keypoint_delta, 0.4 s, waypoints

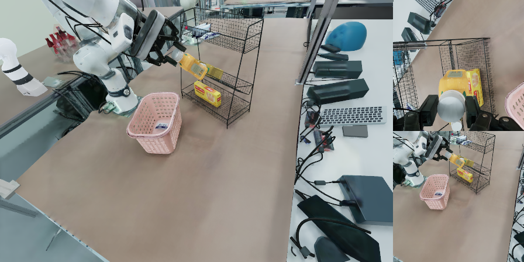R -99 260 595, 53 75 39, -65 66 -37, 38. Camera 655, -9 75 66, 99 12 0

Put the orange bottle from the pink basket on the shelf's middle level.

R556521511487493512542449539
